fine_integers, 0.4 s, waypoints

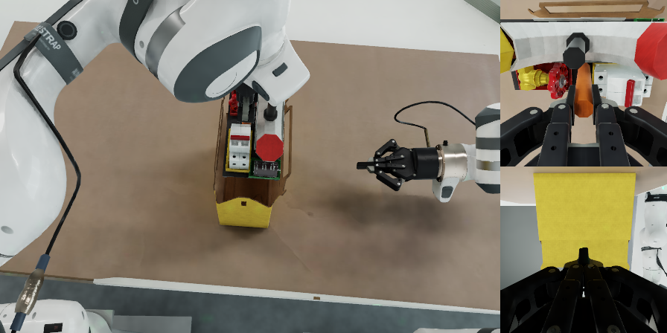R 423 -250 142, -2 98 -19, -100 -2 0, 0. L 403 25 391, 16 1 -99, -99 0 -16, 19. Camera 8 1 965, 43 2 -90, 7 -100 2
42301,-25001,14157,-13645,13391,11322,0,40297,2469,39073,-21344,21256,-1653,1883

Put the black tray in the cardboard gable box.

42281,-25031,14162,-13640,13390,11323,1,40063,3229,31458,-21365,21235,-1861,0
